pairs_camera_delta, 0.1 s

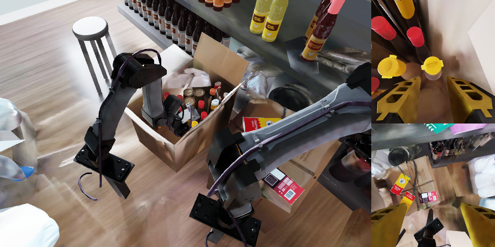R 380 36 516, 42 31 85, 49 71 -50, 93. L 17 16 1043, 62 22 75, 37 76 -53, 44. Camera 1094, 0 -58 -82

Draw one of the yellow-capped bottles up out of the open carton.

R: position x=+0 y=+0 z=+0 rotation rx=+0.0 ry=-0.1 rz=+0.0 | L: position x=+3 y=-1 z=+7 rotation rx=-0.7 ry=+4.9 rz=+7.1 grip=-1
